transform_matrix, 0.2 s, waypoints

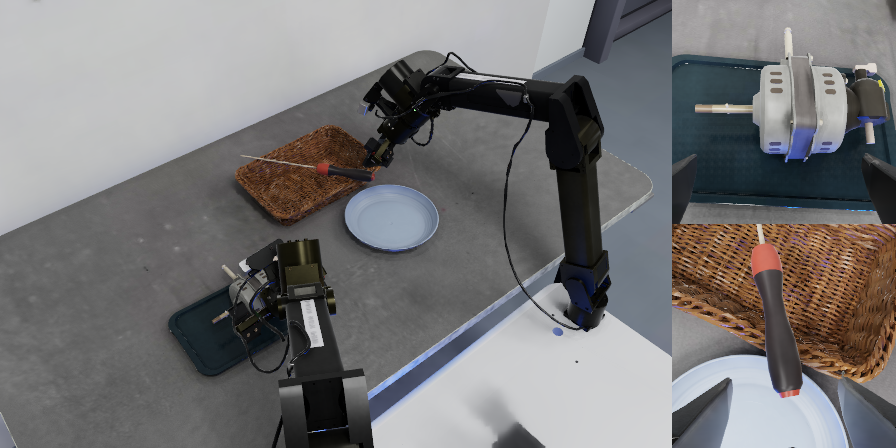R 476 -195 143, 49 20 -85, 42 -91 2, 56. L 311 183 128, 71 -5 -70, 0 -100 7, 88. Camera -310 533 996, 56 -45 -70, -63 -78 0
right matrix: 0.767 0.418 0.487 0.476 0.365 -0.908 0.204 -0.195 0.528 0.022 -0.849 0.143; gripper: 0.056
left matrix: 0.700 0.004 0.714 0.311 0.055 -0.997 -0.048 0.183 0.712 0.073 -0.698 0.128; gripper: 0.088

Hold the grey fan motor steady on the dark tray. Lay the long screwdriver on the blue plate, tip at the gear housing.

right matrix: 0.781 0.482 0.398 0.488 0.436 -0.876 0.206 -0.185 0.448 0.013 -0.894 0.133; gripper: 0.053
left matrix: 0.726 0.033 0.687 0.319 0.052 -0.999 -0.007 0.177 0.686 0.041 -0.727 0.125
